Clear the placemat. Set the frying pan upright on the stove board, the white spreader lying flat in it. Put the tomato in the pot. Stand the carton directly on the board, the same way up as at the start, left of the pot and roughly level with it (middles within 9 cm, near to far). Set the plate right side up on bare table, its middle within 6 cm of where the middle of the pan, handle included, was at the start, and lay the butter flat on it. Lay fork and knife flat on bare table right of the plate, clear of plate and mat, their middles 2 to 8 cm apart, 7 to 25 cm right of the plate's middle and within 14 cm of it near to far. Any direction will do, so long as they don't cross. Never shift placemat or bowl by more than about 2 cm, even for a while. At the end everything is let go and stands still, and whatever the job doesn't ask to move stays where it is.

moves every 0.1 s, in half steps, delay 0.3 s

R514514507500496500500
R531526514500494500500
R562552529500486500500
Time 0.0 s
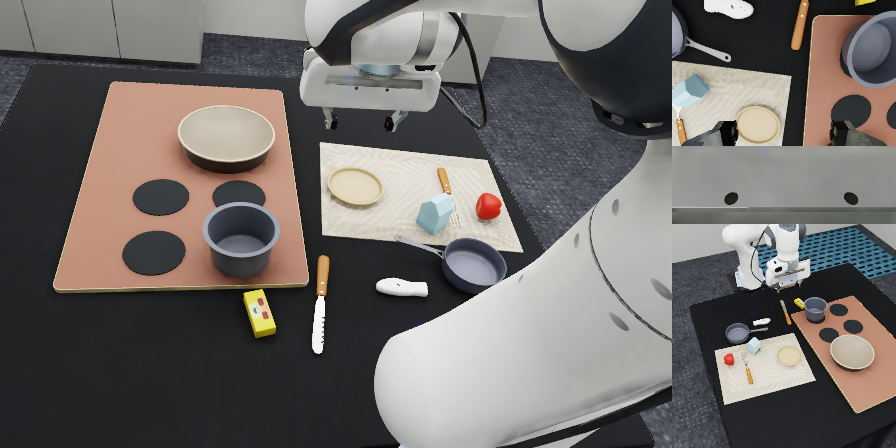C543 R527612424498600505599501516080e555514316

R579568539498476499500
R591582546498470499500
R592584550498464501500
R592584550498462501500
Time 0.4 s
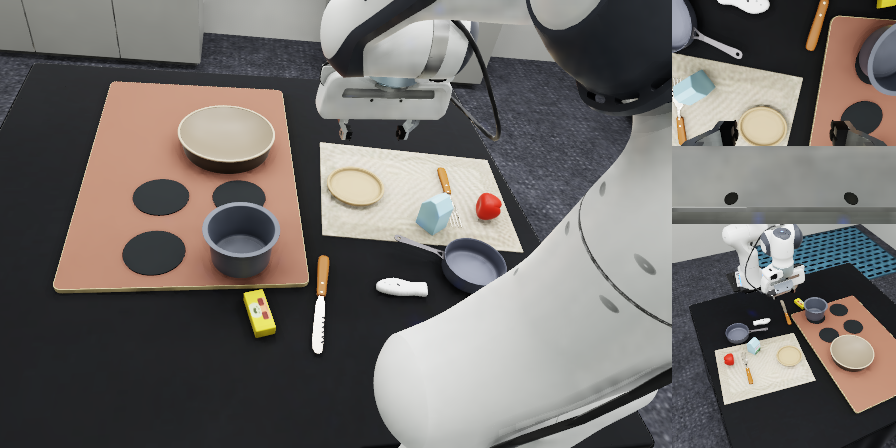C543 R536620428498600504597501525080e555515322

R596582549498462501500
R590578548499466498500
R585576545500470500500
R568560537500478500500
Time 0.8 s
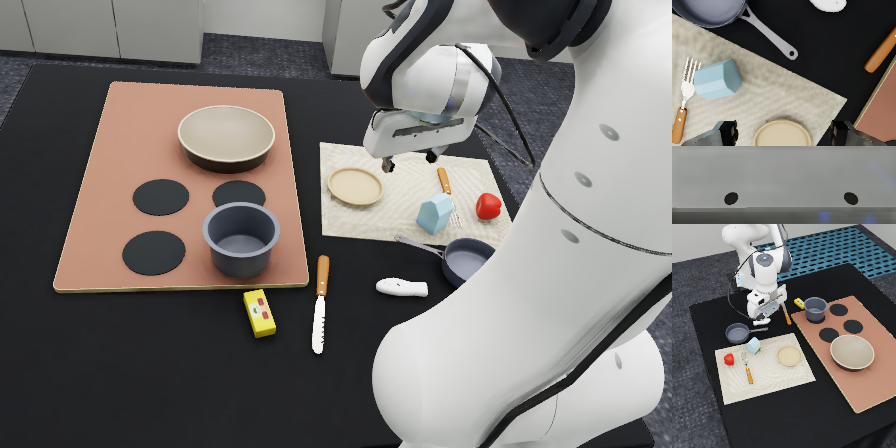C543 R557638437499600501587501550080e555519340

R556550532498484501500
R533528522500490500500
R518518514
R508506506
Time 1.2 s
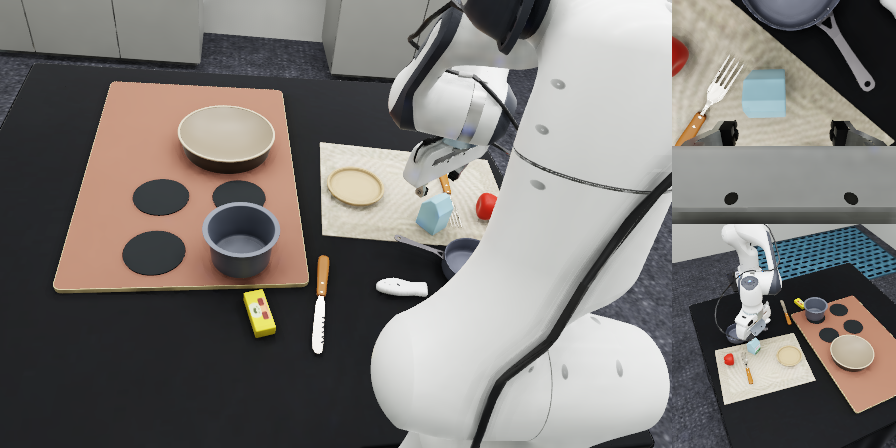C543 R574654445500600500575501566080e557527356

hold
hold
hold
hold
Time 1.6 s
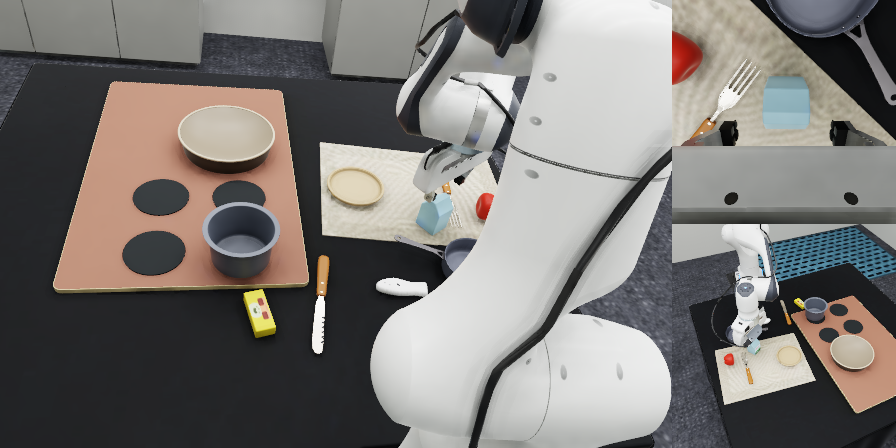C543 R578657447500600499573501568080e558530361

hold
R500516500500494500500
R501532498500492500500
R501552498
R500560500
R499546502
R501530504
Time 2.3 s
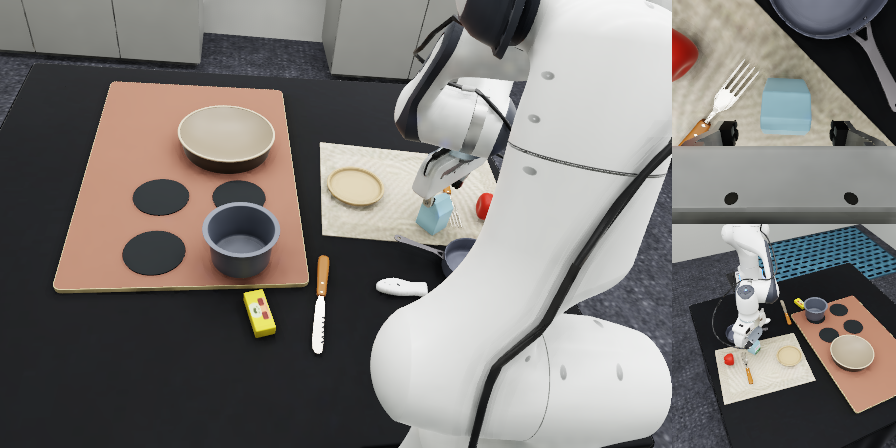C543 R578661447500600499571501570080e559532363

R501510502500500500477
R500504500500500500477
R498502501500500500460
R500502500500500500460
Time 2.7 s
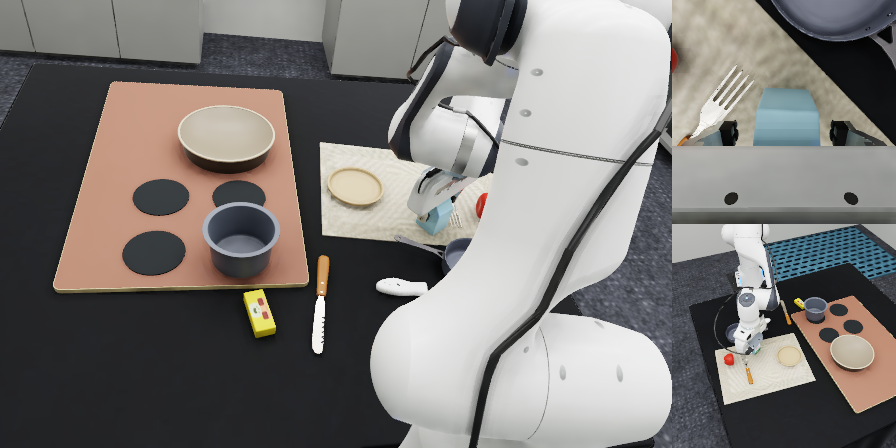C543 R578670447500600499571501571074e559537368

R500500500500500500460
R500500500500500500460
R500500500500500500460
R500484500
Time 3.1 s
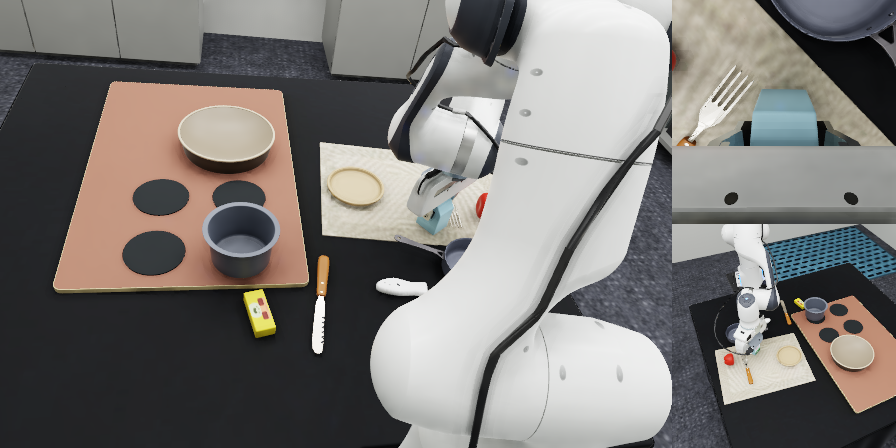C543 R578671447500600499571501571046e559537368

R500468500
R488454495
R476450488500498500490
R474468488
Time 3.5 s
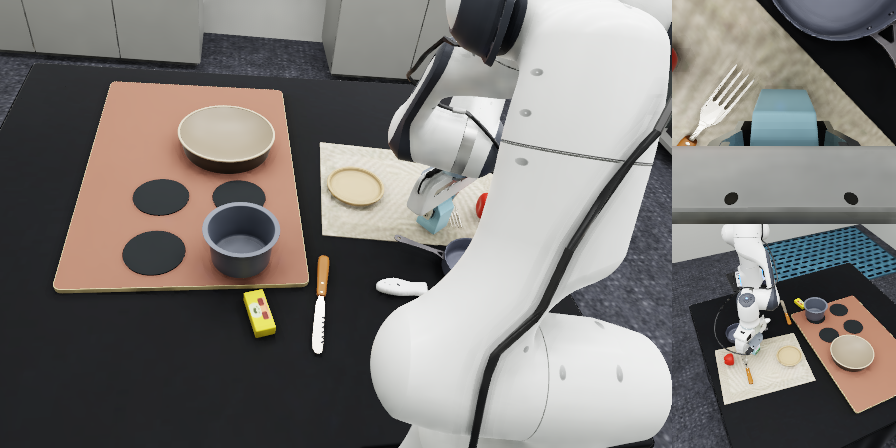C543 R578669447499600500571501571046e559536368

R483482490
R497496495
R501496496
R501496498
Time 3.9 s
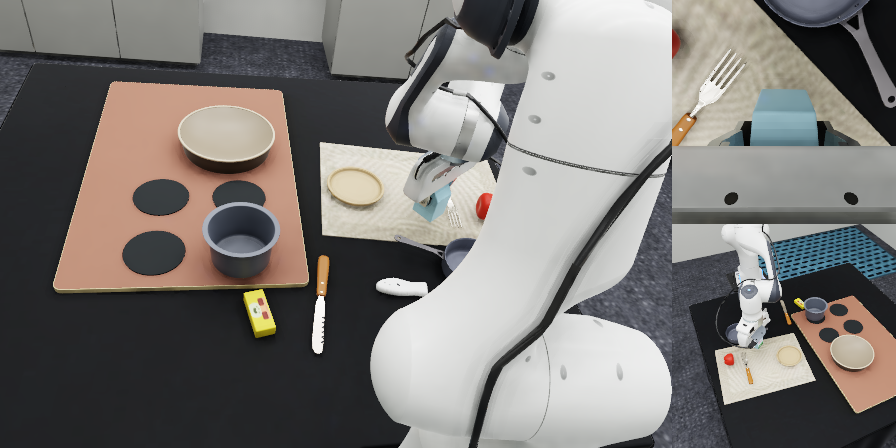C543 R573661446499600500570501571046e558532362

R501496498
hold
hold
hold
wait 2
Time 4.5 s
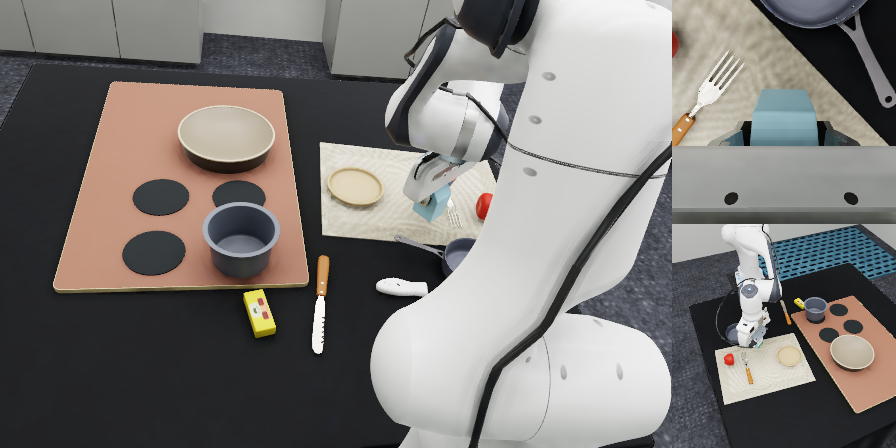C543 R573661446499600500570501571046e558531362

hold
R479494493
R457486487500498500490
R416472473
R391464463500496500490
R374460455500494500490
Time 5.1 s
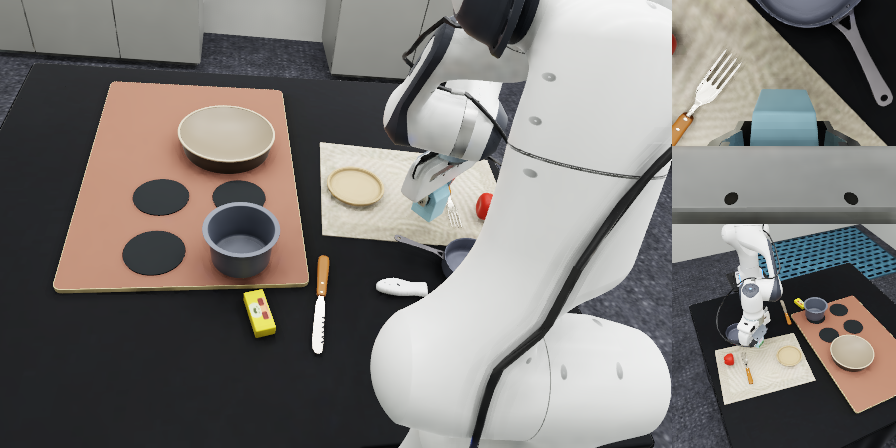C543 R571660445499600500570501571046e556530360

R372458456500494500490
R374458457499494498490
R374458457499494498490
R373460458500494500490
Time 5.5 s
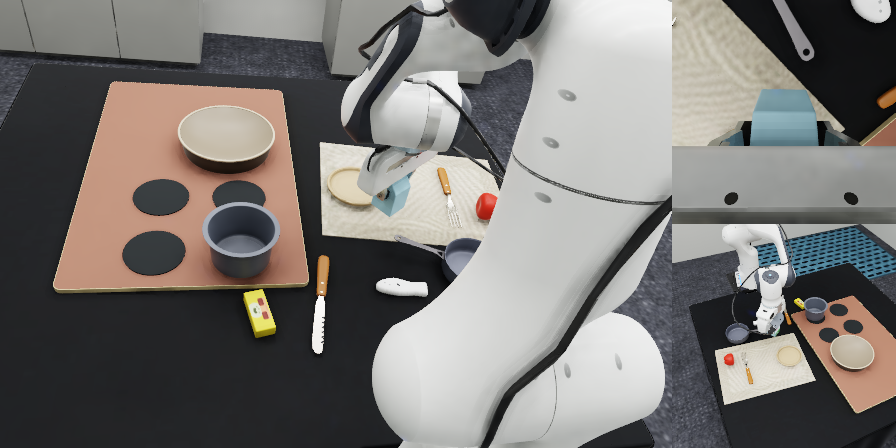C543 R547653437499600500567501574046e551524351

R373460458500494500490
R373460458500494500490
R373460458500494500490
R371468460500492500490
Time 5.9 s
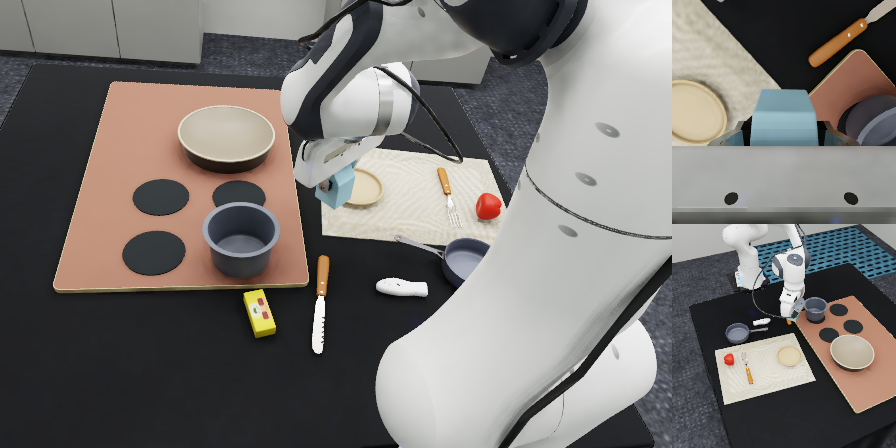C543 R519644428500600500563501577046e546520340

R369476461500492500490
R365490460498494501490
R365502460498494501490
R370530463499494498490
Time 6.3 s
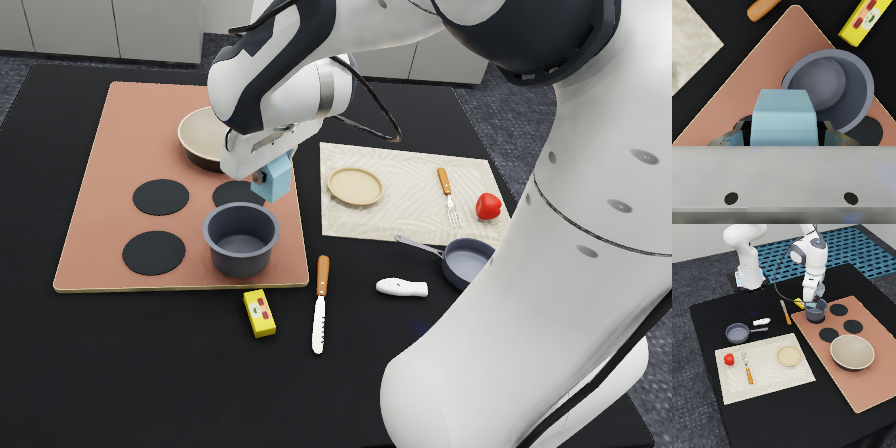C543 R491636419500600500559500581046e542519335

R375552466500494500490
R400588475500496500490
R423610484501496502490
R459610494
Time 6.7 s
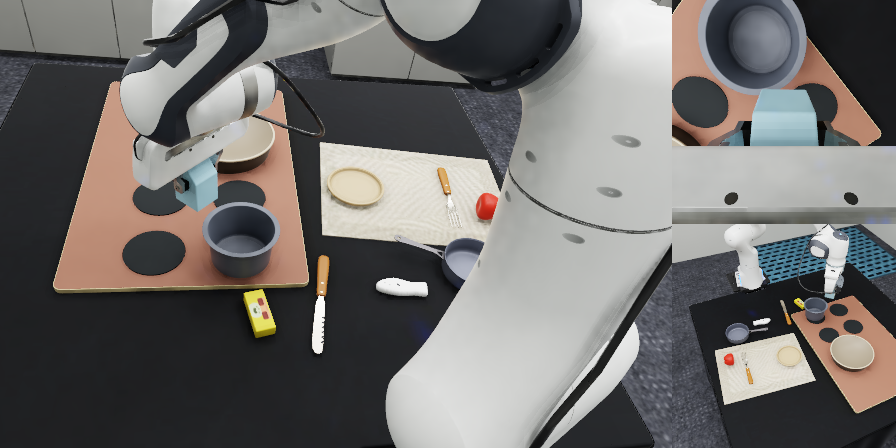C543 R463638409500600499554501584046e533523339

R477594500501498502490
R493558504
R495540503
R494520502
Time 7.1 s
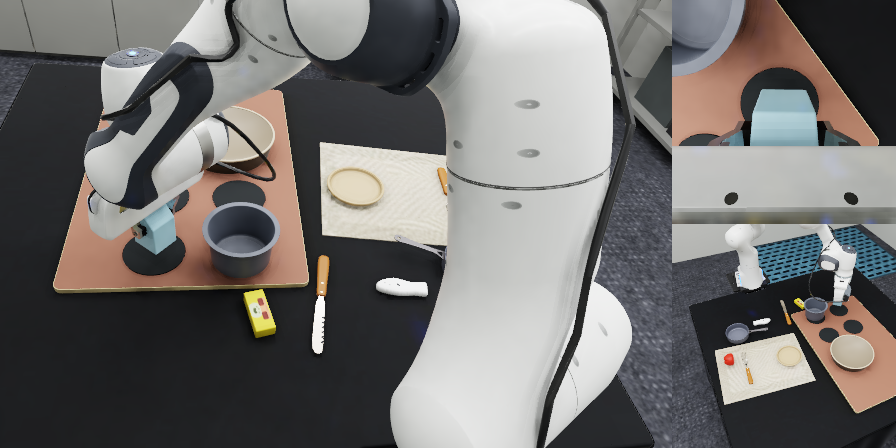C543 R450660405500600499552501585046e521533350

R497512503
R497504503500498500514
R499502502500498500513
R498502501500500500510
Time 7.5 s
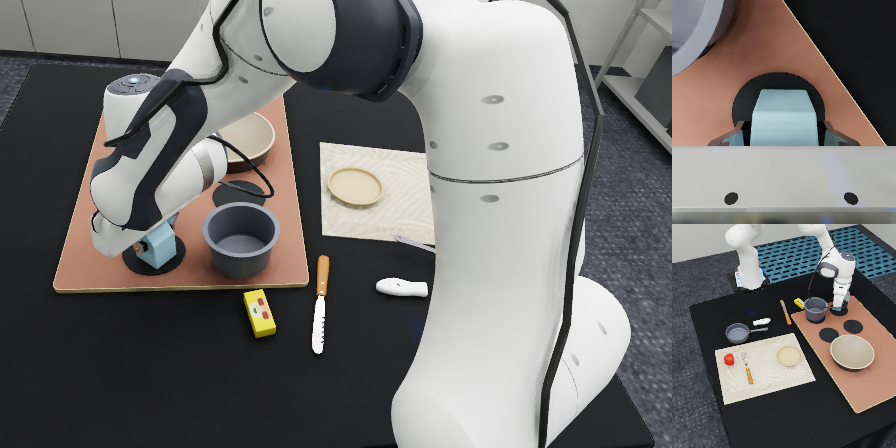C543 R449668405500600499552501586046e517537354

hold
hold
hold
R498480501
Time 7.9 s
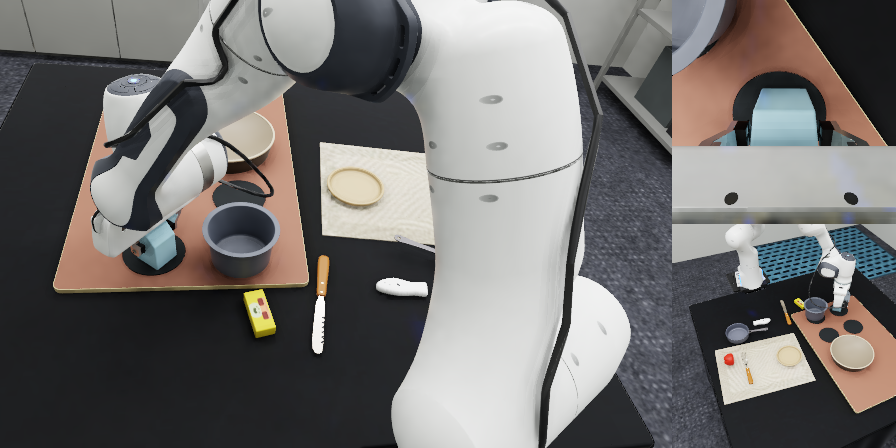C543 R449668405500600499551501586058e517537354

R498458501
R508426498500504500500
R517412493498508501500
R564430483498522501489
R600454473500532500489
R631486464501542502494
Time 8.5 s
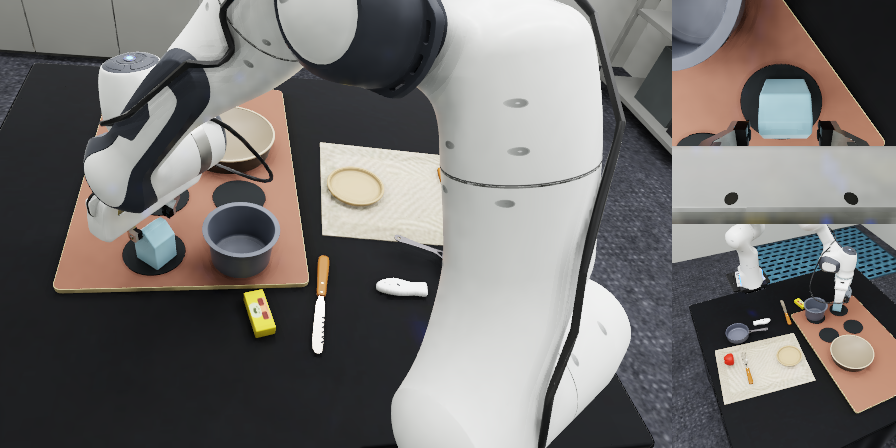C543 R450657405500600500553500585058e521532349

R633496464501550502500
R635506463501554502500
R634510466502556501500
R633520464502554501500
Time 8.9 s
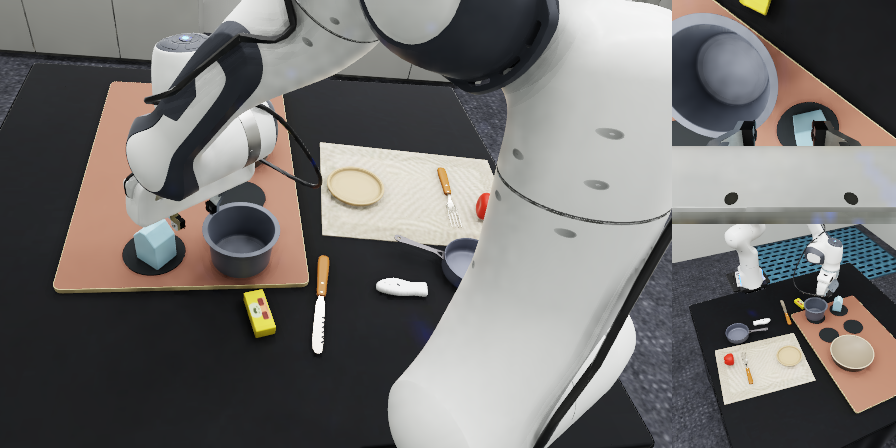C543 R471649400500600499574501567047e533522338

R630526467500552500500
R619542472500546500500
R607556475502542501500
R573568480502532501500
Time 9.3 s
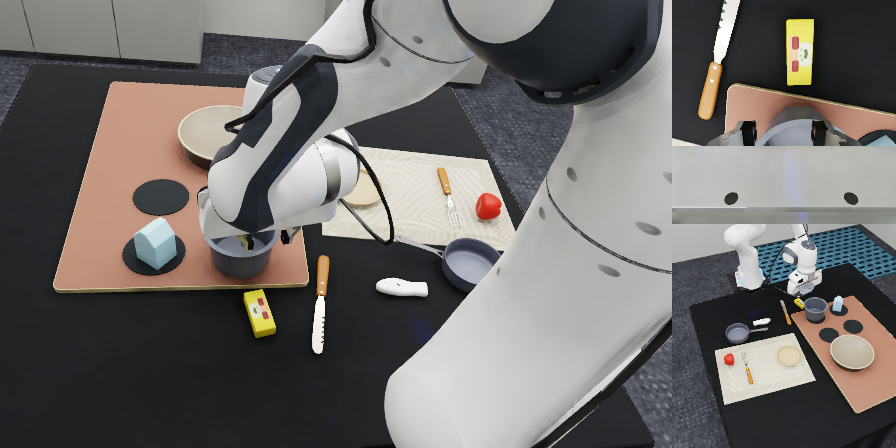C543 R500652393500600499595500530047e543517330

R544570488502522499500
R512552499500512500500
R503534503500506500500
R501510502
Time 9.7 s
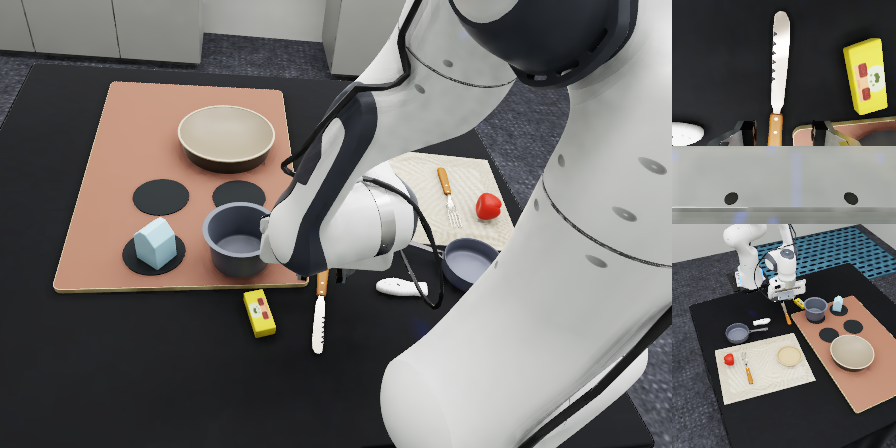C543 R520664388500600500600500502047e545518334

hold
hold
hold
R501522498
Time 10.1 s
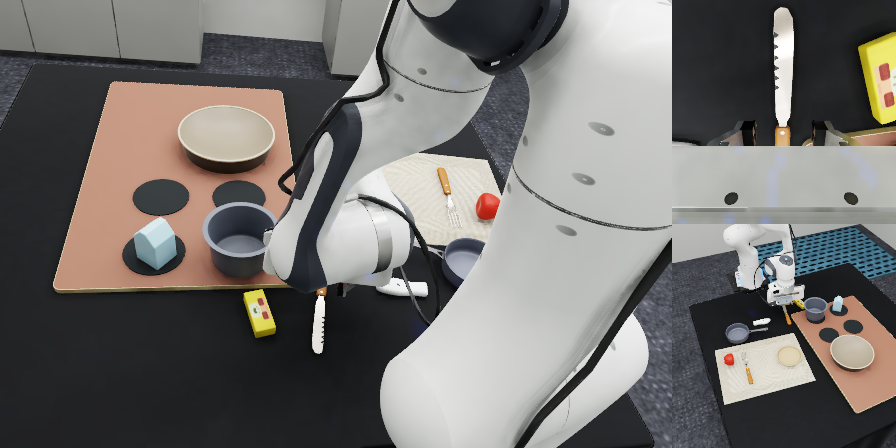C543 R521670388500600499600500498047e541522343

R502544499
R500556500502500501500
R499546504
R499522502501500502481
R499508502500500500481
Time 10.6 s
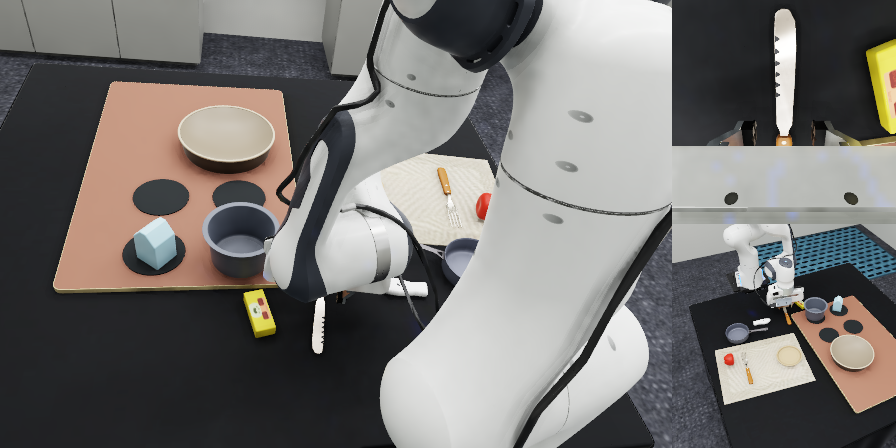C543 R521676388500600500600500498047e539524347

R499502502500500500463
R500502500500500500471
R502502499500500500485
R500502500500500500486
